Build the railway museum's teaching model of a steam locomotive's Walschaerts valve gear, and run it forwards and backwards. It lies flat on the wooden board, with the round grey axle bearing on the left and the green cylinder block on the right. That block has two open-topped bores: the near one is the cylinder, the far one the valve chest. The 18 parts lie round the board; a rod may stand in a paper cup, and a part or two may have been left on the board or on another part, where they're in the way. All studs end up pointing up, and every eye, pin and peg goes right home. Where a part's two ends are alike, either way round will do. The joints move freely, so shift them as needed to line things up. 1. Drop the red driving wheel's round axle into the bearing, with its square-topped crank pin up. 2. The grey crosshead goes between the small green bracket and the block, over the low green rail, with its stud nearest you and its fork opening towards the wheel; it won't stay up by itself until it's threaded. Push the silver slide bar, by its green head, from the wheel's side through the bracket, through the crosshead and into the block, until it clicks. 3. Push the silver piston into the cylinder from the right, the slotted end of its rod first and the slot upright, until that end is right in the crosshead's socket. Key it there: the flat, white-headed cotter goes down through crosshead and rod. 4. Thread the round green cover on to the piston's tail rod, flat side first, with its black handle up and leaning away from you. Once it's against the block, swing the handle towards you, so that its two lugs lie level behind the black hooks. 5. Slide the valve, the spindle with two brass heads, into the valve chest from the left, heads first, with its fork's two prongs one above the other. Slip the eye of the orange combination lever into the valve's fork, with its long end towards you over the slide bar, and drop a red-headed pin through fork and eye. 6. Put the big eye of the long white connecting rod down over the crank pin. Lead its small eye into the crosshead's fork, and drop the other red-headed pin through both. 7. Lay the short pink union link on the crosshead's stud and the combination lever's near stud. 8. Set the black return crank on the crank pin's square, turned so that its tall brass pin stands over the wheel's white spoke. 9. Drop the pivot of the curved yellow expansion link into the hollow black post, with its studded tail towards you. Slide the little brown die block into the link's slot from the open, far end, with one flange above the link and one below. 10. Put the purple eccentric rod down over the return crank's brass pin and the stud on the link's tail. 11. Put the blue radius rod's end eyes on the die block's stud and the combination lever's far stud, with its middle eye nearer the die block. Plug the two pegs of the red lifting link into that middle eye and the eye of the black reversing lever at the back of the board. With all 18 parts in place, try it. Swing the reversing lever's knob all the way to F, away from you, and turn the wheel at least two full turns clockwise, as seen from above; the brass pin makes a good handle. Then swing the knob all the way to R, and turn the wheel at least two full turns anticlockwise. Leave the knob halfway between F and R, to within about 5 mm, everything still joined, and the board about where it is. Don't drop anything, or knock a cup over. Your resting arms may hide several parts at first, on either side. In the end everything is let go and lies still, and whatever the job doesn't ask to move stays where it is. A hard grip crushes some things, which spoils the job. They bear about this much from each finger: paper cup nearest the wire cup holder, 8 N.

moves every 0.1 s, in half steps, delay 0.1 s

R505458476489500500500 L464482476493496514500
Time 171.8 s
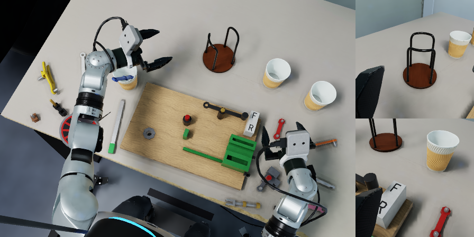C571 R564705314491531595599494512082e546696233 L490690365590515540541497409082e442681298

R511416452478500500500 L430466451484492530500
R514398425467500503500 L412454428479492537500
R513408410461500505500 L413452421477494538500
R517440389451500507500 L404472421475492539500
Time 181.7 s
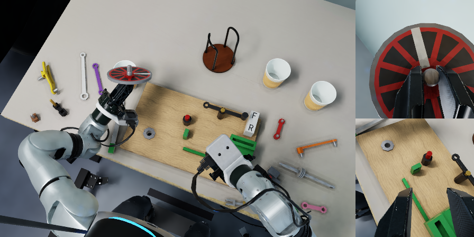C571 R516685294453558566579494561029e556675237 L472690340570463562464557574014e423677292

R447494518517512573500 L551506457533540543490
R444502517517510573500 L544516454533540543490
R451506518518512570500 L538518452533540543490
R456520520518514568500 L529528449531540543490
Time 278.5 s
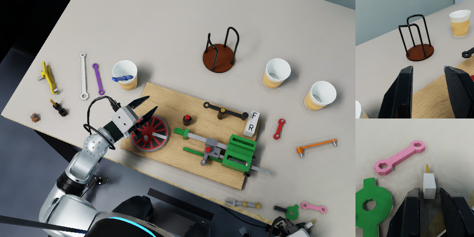C571 R586737252579536550554500416017e549685204 L482699329574509566563525426028e425705259

R503498501502500499483
R503498501500500500493
R500498500500500500493
R498500501500500500493
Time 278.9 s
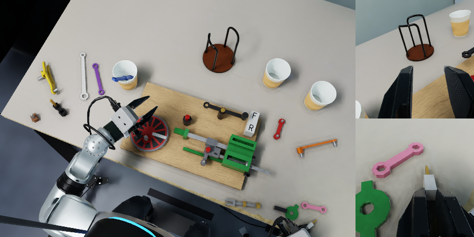C571 R586736252579536550553500415008e549684204 L482699329574509566563525426028e425705259

hold
hold
hold
hold
R498480501
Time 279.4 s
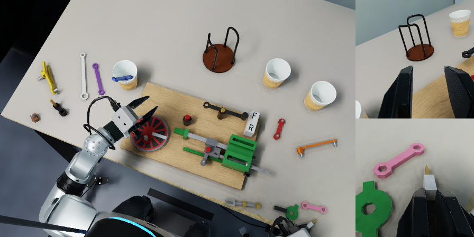C571 R586736252579536550554500416008e549682204 L482699329574509566563525426028e425705259

R496462502
R480432515493492499493
R465416525488486496493
R449400539482478494493
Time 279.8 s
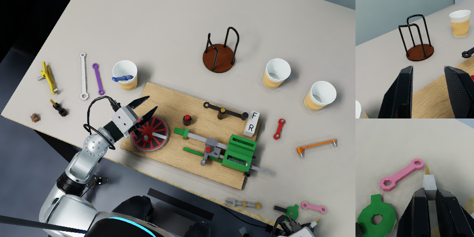C571 R585725254578535551557494418008e551673205 L482699329574509566563525426028e425705259

R438398543481476495493
R426406552475470493493
R417422556471468493493
R409454562466464490493
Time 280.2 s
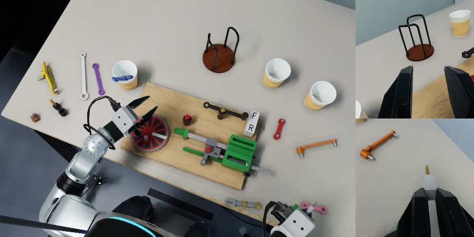C571 R574706263571537560570478432008e553657210 L482699329574509566563525426028e425705259

R407478563460460488493
R414498559457458490493
R426500552455456486493
R438502543452454488493
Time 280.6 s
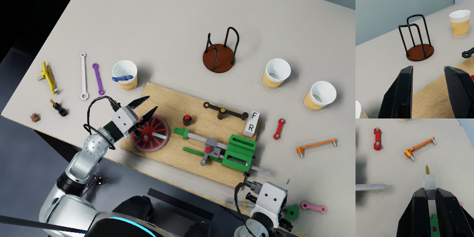C571 R559703275557547567582463456008e554659213 L482699329574509566563525426028e425705259

R444508532446454485493
R454520519443458489493
R458530513445454493494
R478534494454478500494
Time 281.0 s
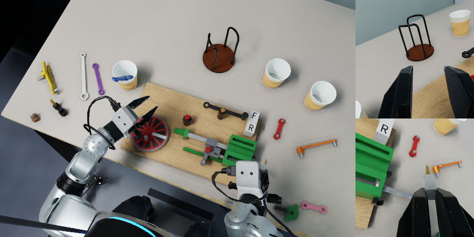C571 R549698285540558571585447496008e556660223 L482699329574509566563525426028e425705259

R475548493452478505494e480392552
R485540489465490504494e470388547
R497550473463504505494
R505556470458494502494
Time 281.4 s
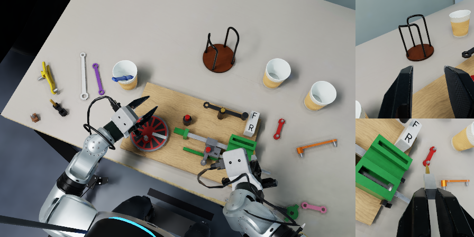C571 R545700286532568566584447513008e554646230 L482699329574509566563525426028e425705259

R503542481468494502494
R500516496483494501494e481468521
R504504498e485476511
R504500500
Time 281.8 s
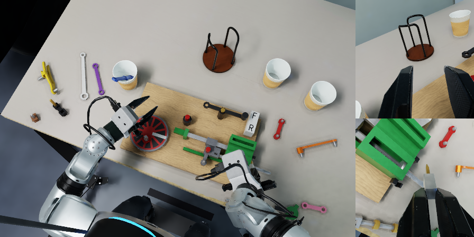C571 R545704284530575559584450521008e551640232 L482699329574509566563525426028e425705259

R506504498
R503498503
R502496504
hold
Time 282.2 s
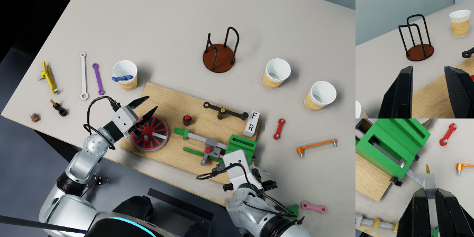C571 R545704284530576558584450521008e550639233 L482699329574509566563525426028e425705259

hold
hold
hold
R485502511484486498494
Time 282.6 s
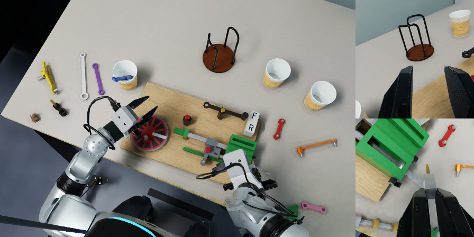C571 R545704285529576558584451523008e549638235 L482699329574509566563525426028e425705259

R472502520468472496494
R464500528458464494494
R462496529456466494494e469488561
R462498529455466495494e465494562
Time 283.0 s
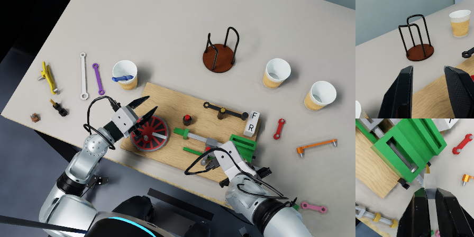C571 R539705289520589542574458553008e543635243 L482699329574509566563525426028e425705259

R463494531457464496494
R469490535459462495494
R470492532459462495494
R473504533460462493494
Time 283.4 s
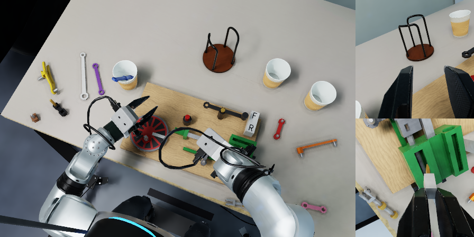C571 R532705293514597522559474576008e536635254 L482699329574509566563525426028e425705259

R473512535461464495494
R473542535461464495494
R479564537460464493494
R492544527476478495494
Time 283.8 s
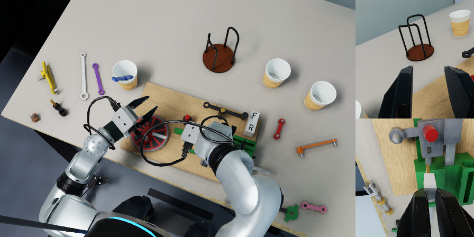C571 R524714297514599497537498593008e527640264 L482699329574509566563525426028e425705259

R507508523497492497494
R515490511
R511494506
R510494504
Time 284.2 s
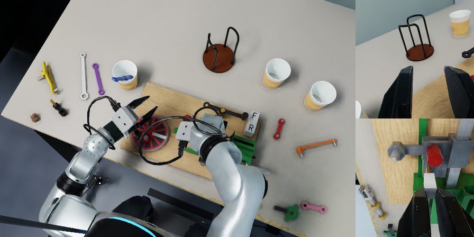C571 R524716299514599495533500594008e524644268 L482699329574509566563525426028e425705259

R510494504
R508496503
R505496502
R503498501
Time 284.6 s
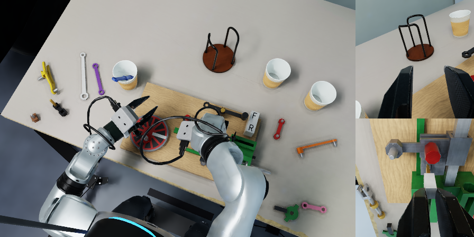C571 R525715300515599495533500594008e524644268 L482699329574509566563525426028e425705259

hold
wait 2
R504500500498500494493
R509500501495500489493
R509500501498502490493
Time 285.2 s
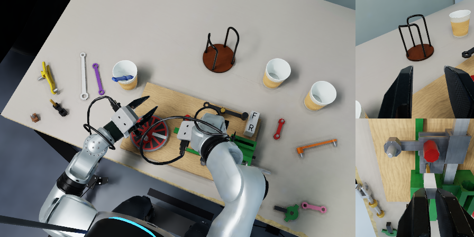C571 R526715300519598494533499594008e523644268 L482699329574509566563525426028e425705259

R504500500
hold
hold
hold
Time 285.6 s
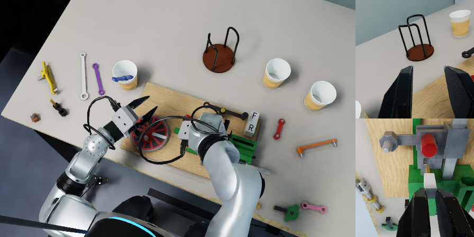C571 R526715300520598494534498594008e523645268 L482699329574509566563525426028e425705259

hold
R497504499499498503493
R496506500
R496508500
R499510498
R499510498
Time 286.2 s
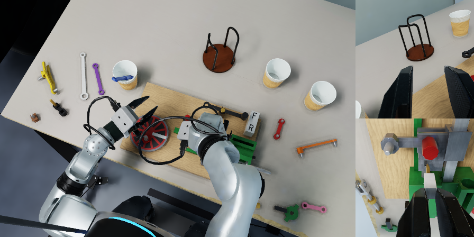C571 R526716300520598494533499594008e523645269 L482699329574509566563525426028e425705259

R497510499
R497510499
R497510499
R500512500
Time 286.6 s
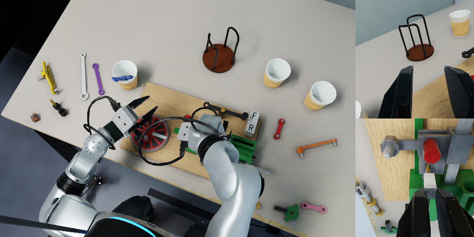C571 R526718300520598494533499594008e523646269 L482699329574509566563525426028e425705259

R500516500
R500514500
R500514500e508518503
R500516500e509518505
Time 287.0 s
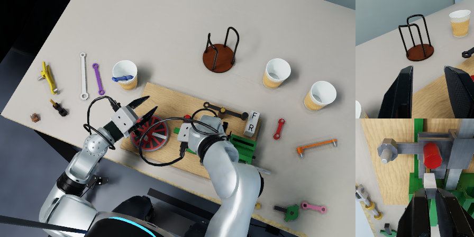C571 R526720300519598494533499594008e523648270 L482699329574509566563525426028e425705259

R498514501
R498510501
R498506501
R498504501
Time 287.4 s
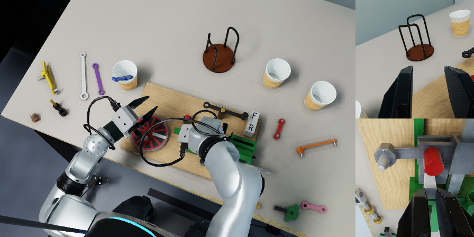C571 R526722300519598494533499594008e524649270 L482699329574509566563525426028e425705259

hold
hold
R492500501
R486498504
R488496503
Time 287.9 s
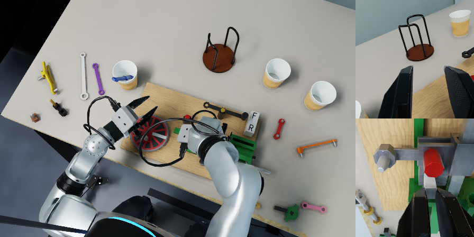C571 R525722300520598494533499594008e523650270 L482699329574509566563525426028e425705259

R487498505
R485498506
R485498506
R484498504
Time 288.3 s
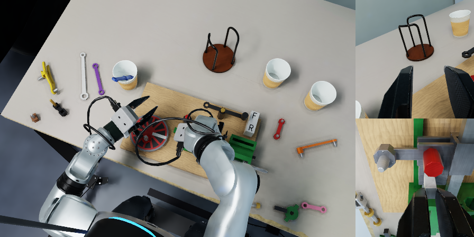C571 R523721301520598495532499595008e521650271 L482699329574509566563525426028e425705259

R484498504
R486500504
R486500504
R484500504
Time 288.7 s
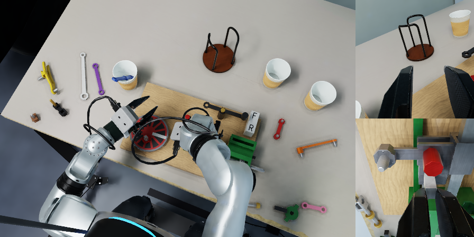C571 R521721302520598495532498595008e520650271 L482699329574509566563525426028e425705259

R484500504
R486500504
R484500504
R486500504
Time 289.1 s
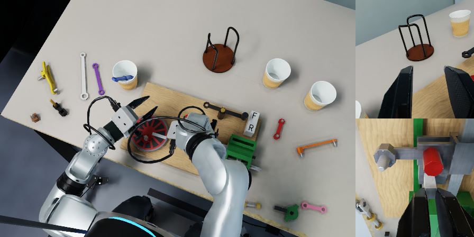C571 R519721302520598495532498595008e518651272 L482699329574509566563525426028e425705259

R486500504
R486500504
R486500504
R492500501
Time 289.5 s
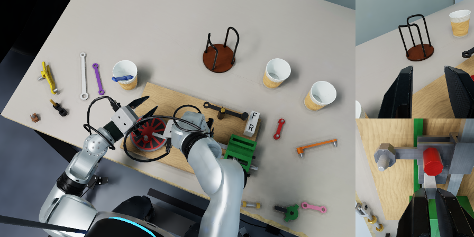C571 R516721303520598495532498595008e517652272 L482699329574509566563525426028e425705259

hold
hold
hold
R499502498499502503516
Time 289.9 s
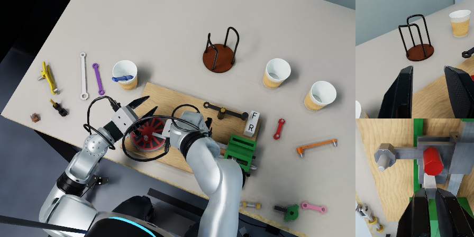C571 R516721303520598495533499595009e516652272 L482699329574509566563525426028e425705259

R500502500499502503516
R500500500498502501511
hold
hold
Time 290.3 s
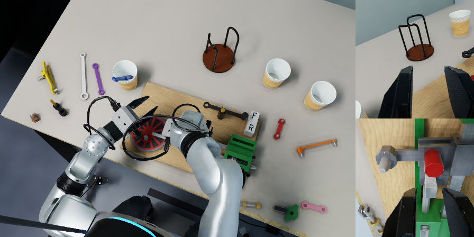C571 R516721303518598494534500594022e516652272 L482699329574509566563525426028e425705259

hold
hold
R498484501
R494466502500498500500
R508456492513498499509
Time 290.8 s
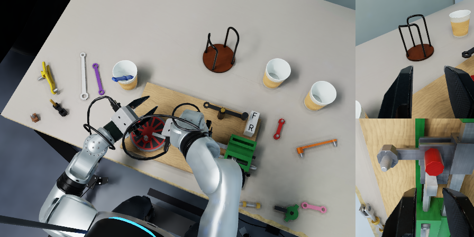C571 R516718304519598495533498594024e519648270 L482699329574509566563525426028e425705259

R522458480524500501509
R550488449546500500505
R570518428562498498500
R582530410563496495500
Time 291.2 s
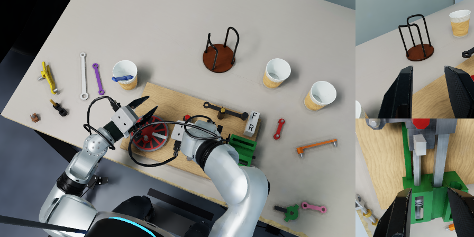C571 R530716296521595524538469587030e534645260 L482699329574509566563525426028e425705259

R577530409558494493500
R579528415525492492500e589536402
R582530416492490492500e560524410
R588526425460488488500
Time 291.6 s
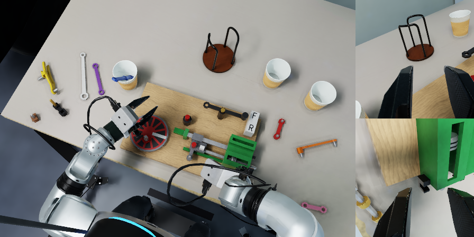C571 R545720282524590537537456582030e549647248 L482699329574509566563525426028e425705259

R591528421436488487500
R593530420424490488500
R600532413419494488500e501512508
R564522441447496492500e506518504
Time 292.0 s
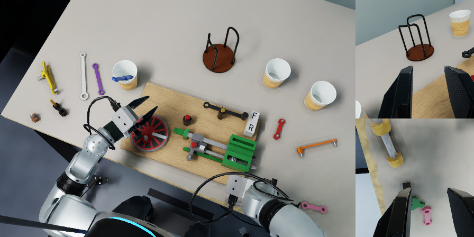C571 R563726266530595495532495595030e552647242 L482699329574509566563525426028e425705259

R531508476477496497500
R503500497
hold
R496502500
